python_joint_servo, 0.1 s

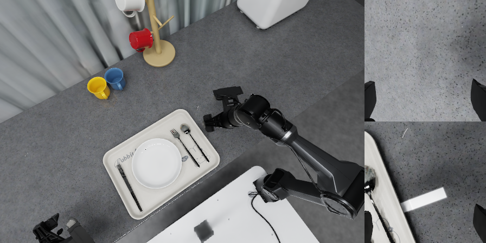R joints 15 74 -67 -3 71 36, 278 -247 111, 30 1 -95, -35 -93 -12, 99. L joints 18 65 -50 -19 53 117, 266 342 92, 53 0 -85, -85 1 -53, 99. Camera 151 -4 756, 29 -19 -94, -56 -83 -1
right.servo_j([0.254, 1.284, -1.172, -0.044, 1.236, 0.636])
right.gripper.move(0.099)
left.servo_j([0.306, 1.139, -0.868, -0.326, 0.930, 2.044])
left.gripper.move(0.099)

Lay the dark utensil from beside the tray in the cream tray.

right.servo_j([0.207, 1.256, -1.156, -0.022, 1.234, 0.616])
right.gripper.move(0.100)
left.gripper.move(0.100)
